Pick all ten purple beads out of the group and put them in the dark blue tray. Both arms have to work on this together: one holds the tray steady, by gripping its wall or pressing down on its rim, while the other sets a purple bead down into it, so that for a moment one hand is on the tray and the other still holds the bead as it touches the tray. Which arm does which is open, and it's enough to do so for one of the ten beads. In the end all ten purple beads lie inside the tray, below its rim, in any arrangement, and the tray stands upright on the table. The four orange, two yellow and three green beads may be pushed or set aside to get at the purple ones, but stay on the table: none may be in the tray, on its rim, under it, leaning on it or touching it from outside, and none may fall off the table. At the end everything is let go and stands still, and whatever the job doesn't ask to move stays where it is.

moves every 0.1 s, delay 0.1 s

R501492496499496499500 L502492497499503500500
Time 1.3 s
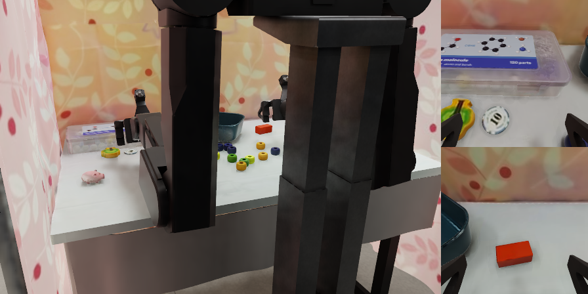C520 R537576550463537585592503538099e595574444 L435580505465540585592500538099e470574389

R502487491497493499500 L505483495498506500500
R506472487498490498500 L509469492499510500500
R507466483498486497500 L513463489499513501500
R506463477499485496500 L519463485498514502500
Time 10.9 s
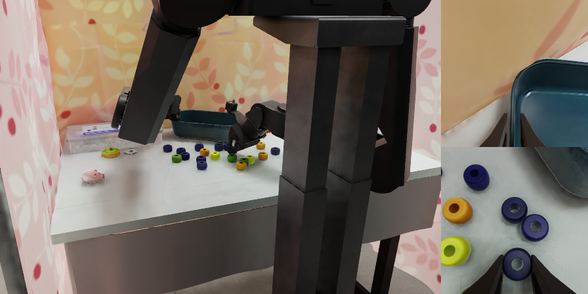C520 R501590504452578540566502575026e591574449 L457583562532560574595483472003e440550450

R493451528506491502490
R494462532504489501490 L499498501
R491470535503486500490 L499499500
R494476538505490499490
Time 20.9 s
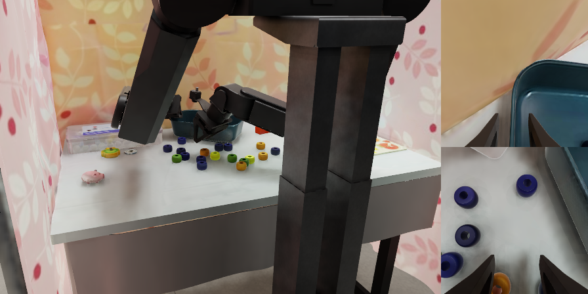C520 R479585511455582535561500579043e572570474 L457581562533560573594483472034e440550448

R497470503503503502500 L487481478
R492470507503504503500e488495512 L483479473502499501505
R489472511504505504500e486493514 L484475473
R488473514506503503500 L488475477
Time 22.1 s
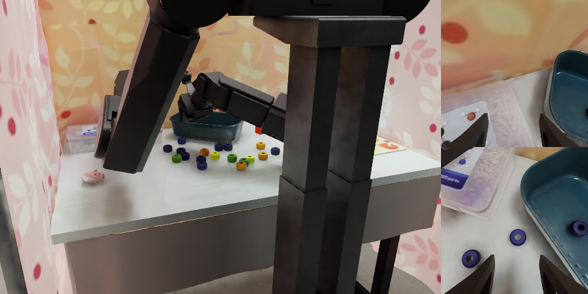C520 R467577522457574551577501564043e557566479 L433567539503560580599488505050e437559426

R494510510 L477494485500489503506
R494511511502501501500e498494512 L470491483500485504506
R497509510e500493514 L480494485500490502500
R500507512504500497500 L480494485500490503505
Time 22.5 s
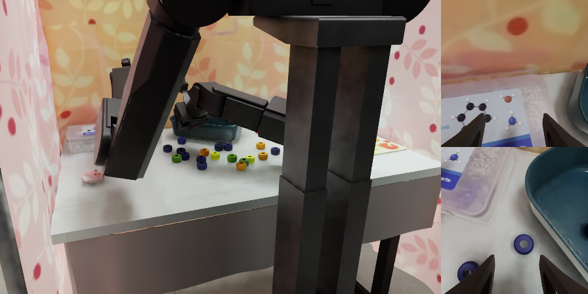C520 R463583522457575550578503563043e556565479 L425565534490561579597490520055e438561422

R502508515504502499500 L471493481499485504505
R503508513502502498500 L479494485500490502500
R503507510e502494512 L480493486500490502505
R501505510e502494513 L473493482499486503505
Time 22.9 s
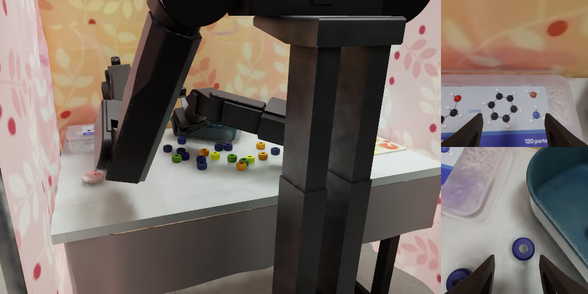C520 R463587523458575551579504561043e555565480 L415564528474562575593494537061e439562420

R501501512504500499500 L478493485500489503500
R504499513503501499500 L483495488499492502505
R505498511 L483496488499491502505
R505497511e504493515 L483495488500492502500
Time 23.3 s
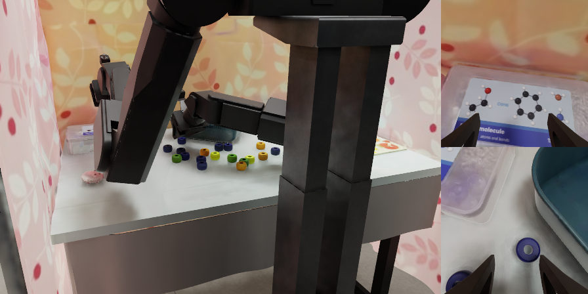C520 R462588524458574552579502561043e555564481 L407562523462562569586496550066e439562419

R504497511e504493516 L487496491500494502500
R504494514505500499500 L489497492499495502500
R502496509 L491498493499496501500
R502500503 L491497493500495502500
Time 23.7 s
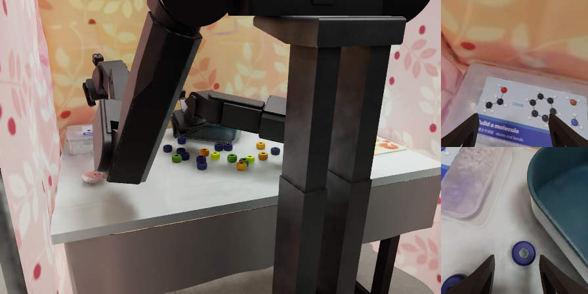C520 R463588525458574553579501562043e556563484 L404561521458562566583497555067e439562419

R502500503e502495510 L490496493500495502500
R501500503e502494511 L492497494500496501500
R500498502 L491497494499496501500
R499500498 L493497495499497501500
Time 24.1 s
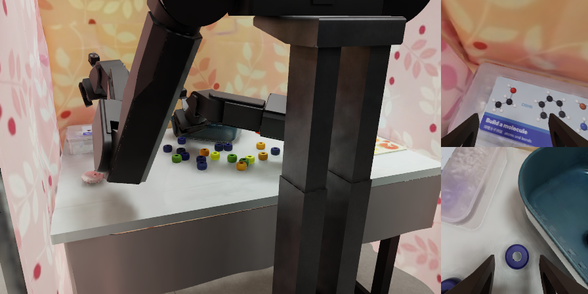C520 R464587527458573554579500561043e556562486 L401561519454562563580498560067e439563419

R499501497 L495497497
R499501497 L496498498
R499501498 L496497498
L496497498
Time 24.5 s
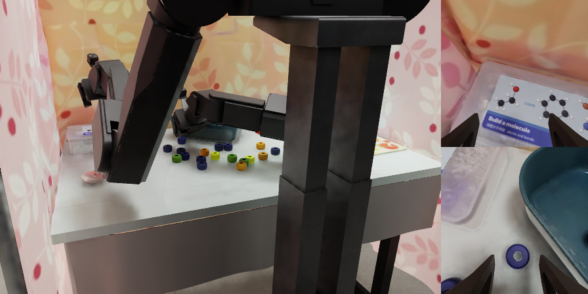C520 R463587527458573554579500561043e556561486 L401561518453562563580499561067e439563419

L498498498
L498499499
hold
hold
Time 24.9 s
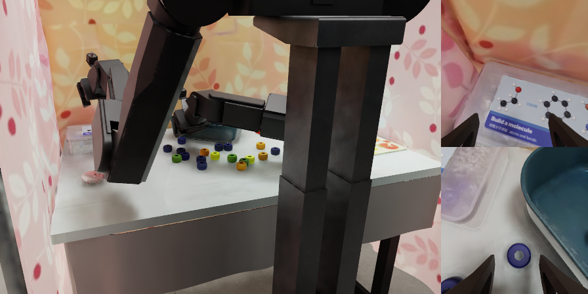C520 R463588526458573554579501561043e556561486 L400561518453562562579499561067e439563419

hold
R500503502501503500500
R499506503501506501500
R497513502501506501500
R493515498501505501500
R496516497500504501500
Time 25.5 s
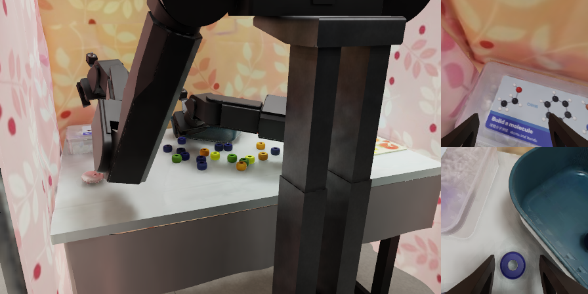C520 R462589530461570560584500555043e554562485 L400561518453562562579499561067e439563419

R499518495
R501515494498501499494e499500500
R500510492498501499494e499498503
R498503495500499499471
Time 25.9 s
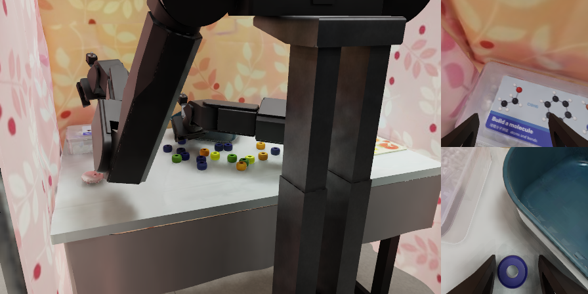C520 R462594528462570560585500553038e552562484 L400561518453562562579499561067e439562419

R500500501500500500475
R501497503501500500487
R501496503501500500487
R503488498500499500487 L513500497500501500500
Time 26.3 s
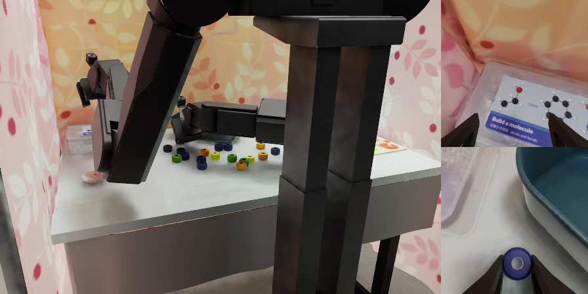C520 R462594528462570560585501553026e553561485 L400561518453562562579499561067e440563418

R506481494e508495512 L525500494500503500500
R506471491502498502490e511495514 L538501494501505499500
R504465489503496502490 L545505494500506499500
R503467489502496503490 L544503496500506498500
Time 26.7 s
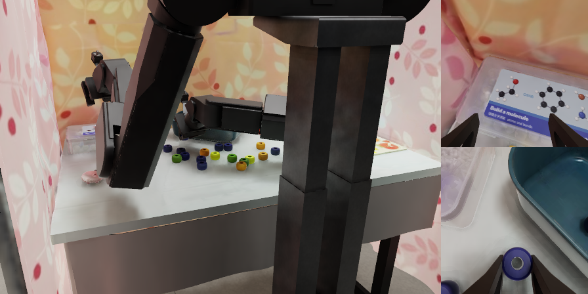C520 R466587525463571560585499553026e556560489 L409560514454562563581500559067e442565416

R504467492502495503490 L542501496500506498493
R508465498502495503490 L542501495500506499493
R508463500502494503490 L545503495500506499500
R505474513503493503490 L546505495500506498496
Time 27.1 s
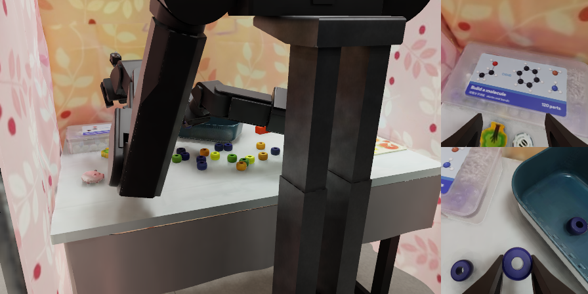C520 R469576523459571557581500559026e560558493 L422560511457563565584501554060e448568412

R500485525503492503490 L545505495499506497500
R504495533502494501490 L544505494499506497500
R507496539502495501490 L544506495499506498495
R506500539501495500490 L544509494498506497495
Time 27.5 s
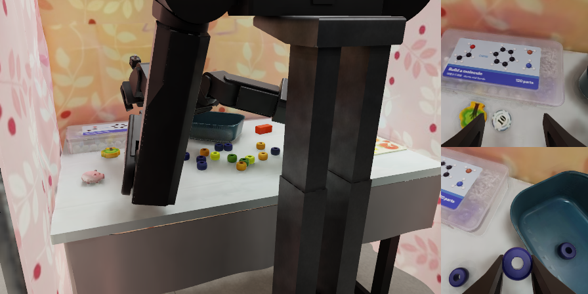C520 R468572532448567552571501570026e566554500 L436562509462564566587501549053e455571410

R506500539502496500490 L544510495498507496500
R506500540502496500490 L539516497497506497500
R506501540501495500490 L537523498495505496500
R507502539501496500490 L534526499494505495500
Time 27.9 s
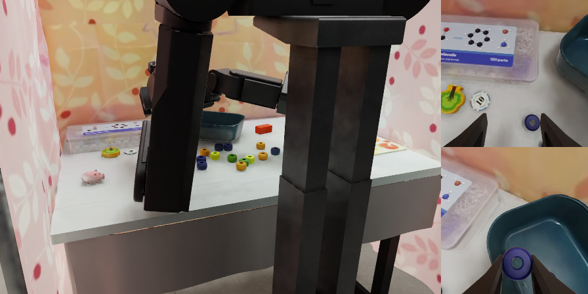C520 R467572545441565547563501578026e570549506 L450567507468568566590500543051e460573407

R507505535501497500490 L521530503493504495500
R504508528501497500490 L509532505492502496500
R504509523500498499490 L505530505493502496500
R504508519500499499490 L505524505495502496500
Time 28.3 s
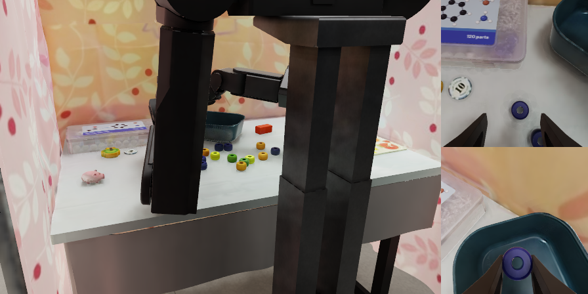C520 R468574555437564544557500582026e572544510 L454578507473575560591500540051e463573407

R504504517501500500490 L505518504496501497500
R503506511500500500490 L504515504496501497500
R502508507 L504512505497501497500
R501508504499500499490 L503510505498501498500e506501504
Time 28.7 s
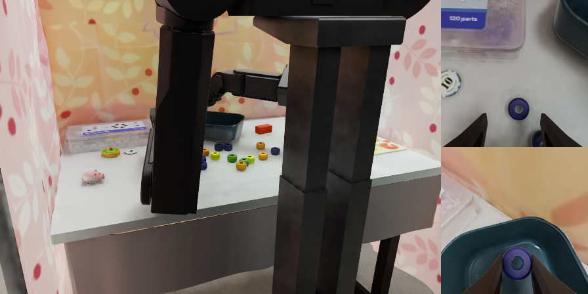C520 R468576559436563544557499583026e571543511 L454584507475579557592501540051e463573407

R499507502499499500490 L504510504498501497500e507501504
R497505502 L505510504498500497500
R498506502500499500490 L505510504498500497500
R498505501 L505508504499500497500
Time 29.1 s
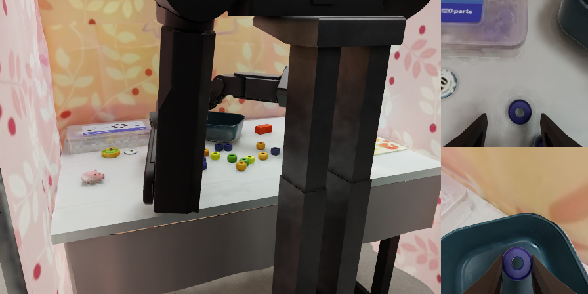C520 R468578560436564543555500583026e571543511 L453587508475580554592501539051e464573408

R498502501 L505504504
R497499500 L505502504
R496498499 L506501504
R496498499 L506501504
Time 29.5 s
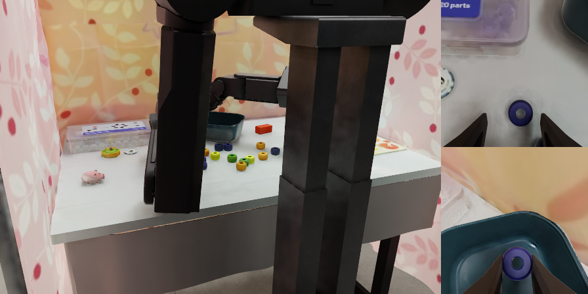C520 R469579561436564543556499583026e571543512 L453588508476581554592501540051e464573408

R496499498 L506501504
R496499498 L505501504
R496498498 L504501503
R497499499 L502500501
hold
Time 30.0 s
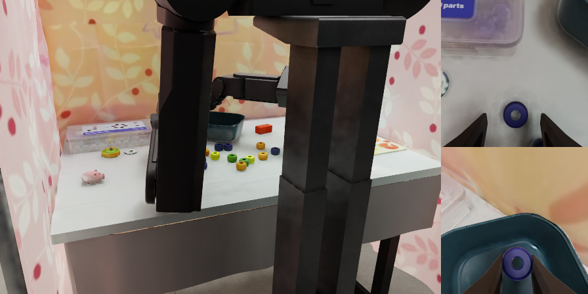C520 R468579561436564543555500583026e570543511 L454588509477581554592500539051e465573409

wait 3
R499512501 L500505502497500499500
R497523503 L500510503495501498500
R498533504 L500513504494501498500
R499536504 L498514502494500498500
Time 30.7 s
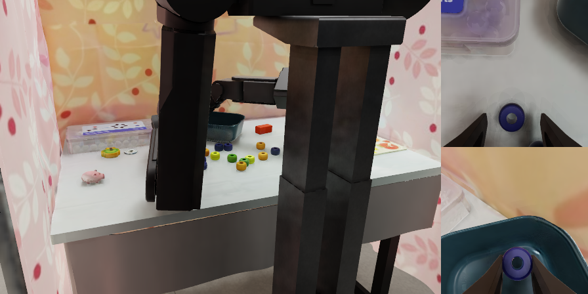C520 R466584562434562543555500584026e568543511 L455591510480584550592499539051e464573411

R500529503 L499512502496500499500
R501522502 L499508501497499499500
R501511501500500499514 L499504500498500500487
R501505500500500499514 L499502501499500500487
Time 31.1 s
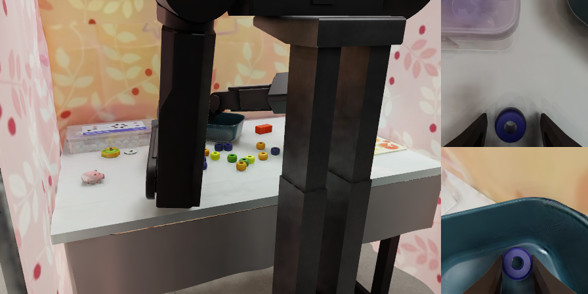C520 R465592563435563542555501583028e565543510 L455594510481587547592499539044e464573412

R505494497500499499511 L498500500500500500469
R509487493 L498500500500500500476
R515475489501498500500 L498498500500500501488
R523474485500497499500 L498497500500500501488
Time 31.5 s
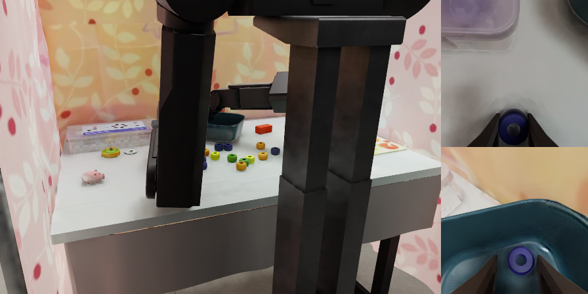C520 R466587561436565541554500584038e567543511 L455594510482587546592499539025e464573413

R519485487 L498497500500500501488
R521488479499497499500 L499487501503501502490
R527484470497496497500 L499478502506502503490
R530481467498495498500 L501468508510503504490
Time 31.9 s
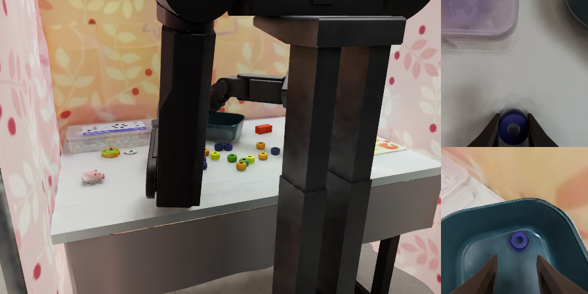C520 R474578554437568537551500586038e577544511 L455591511482585549593498538025e464573413

R528483470499496499500e534509489 L503464512511505505490
R520490473499496499500e524509489 L503469511509505505490
R519495471499496499500 L506472519507506504490
R523497471499495497500 L509477525506507504490
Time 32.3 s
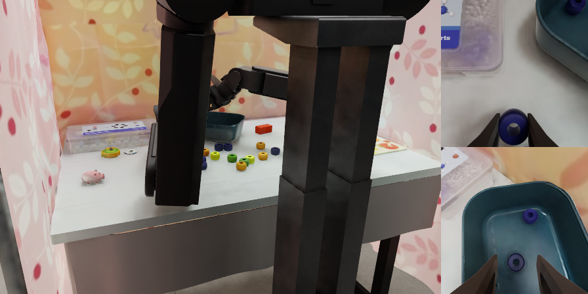C520 R481572545436569533546500589038e587545509 L457580516482578559595498532025e463572416

R524498471499495497500 L510479527506507503490
R524501470498495497506 L514488528502508501490
R523503467498495496506 L517496531500508500490
R522504468498496496500 L516496532500507500490
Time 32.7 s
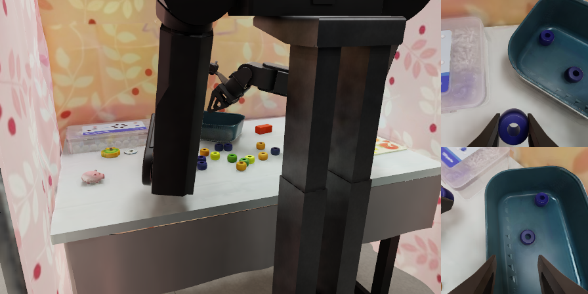C520 R489570535437573528541500591043e594545507 L461573528486574566598499522025e460570425

R521506466498495496500 L515499531499507500490
R522508465498494496500 L516503532498508500490e492487529
R523509467498494496500 L515504531498507501490e492486529
R522512468498495495500e520506485 L513504531498507502490
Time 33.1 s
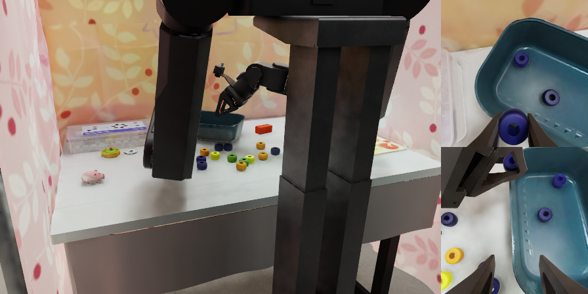C520 R495571525439576523535500594043e600546504 L466572541492574567599499513025e459565437

R521514467499494495500e518507484 L516506532498507500490
R518515467498495496500 L516506531498507500490
R515519480499497496500 L514507527497507500490
R508522489499497497500 L509509522498505501490
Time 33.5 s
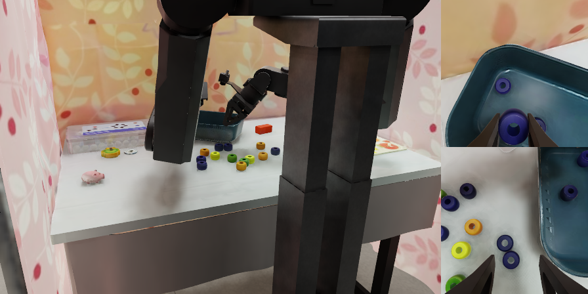C520 R499575515441579518528499596043e604548500 L472573554500575566600498503025e459560448

R506524493499498497500 L508510518498504501490e493486517
R508525496498500496500 L509509513498504501490e492487514
R507522494498500497500 L503506510499504503490
R506518494 L499509506
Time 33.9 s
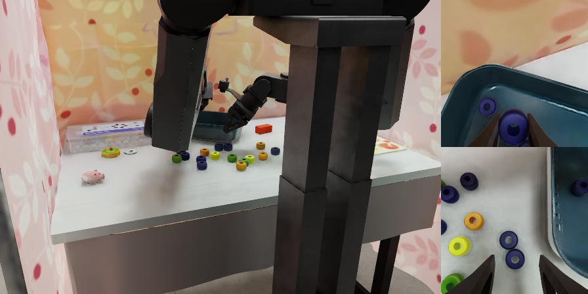C520 R499580514441579516526499597043e605548500 L476574560504575566600498497025e458556454

R506517495 L498512502
R505516496 L499512501499502501490
R504516495499500497500 L500511501
R504516494499499497500 L500510501500502501490
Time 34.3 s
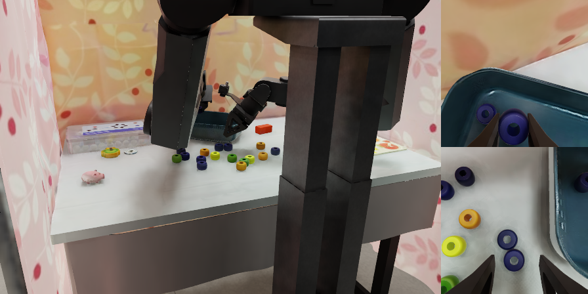C520 R499583515442580517526498596043e605549499 L476578562504575566600498496025e457555455

R502515493 L499509501e491495502
R503512494 L499507500e490494502
R503509494 L493504499499501503490
R503507493 L494503499
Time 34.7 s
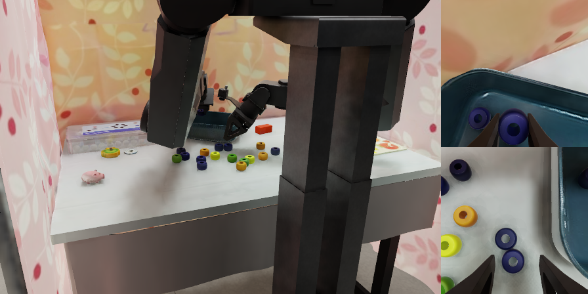C520 R499585515443580516526499597043e604549499 L477579562506575566600497494025e455554455

R503507493 L495503499
R502506494 L497502499
R501503497 L497502499
L497501499
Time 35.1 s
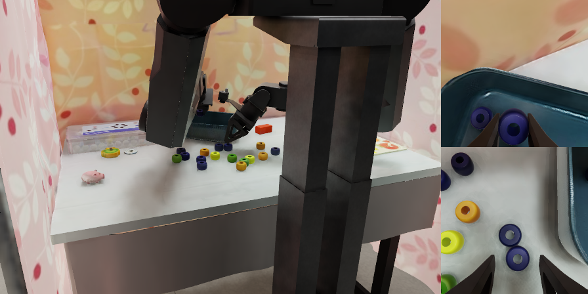C520 R500587513444581515525499597043e605550498 L476580562506575565600498493025e455553455

L497501499
hold
hold
hold
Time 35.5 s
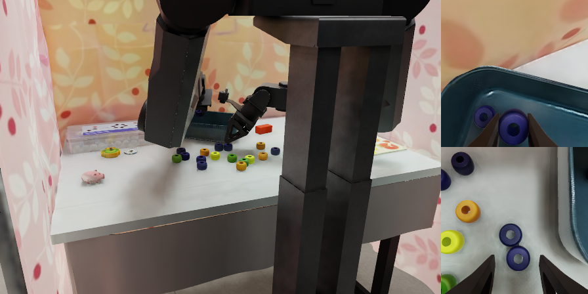C520 R500587513444581515525499597043e604550498 L476580562505576565600499493025e454553455

hold
R499506500 L501510502
R498512501 L501521503
R499517500 L501530502
R500518500 L502531502
R501513501499500499494 L505524502
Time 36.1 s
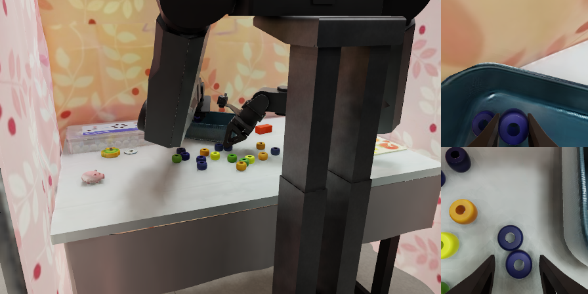C520 R499592513443581516525499597043e604551498 L474588564504575566600499494025e455553456

R501508501499500499494 L507516502
R500503501500501500471 L506506503500500500515
R499500500500500500475 L505502502500500500515
R499498499500500500487 L505492494500500500511e495500497
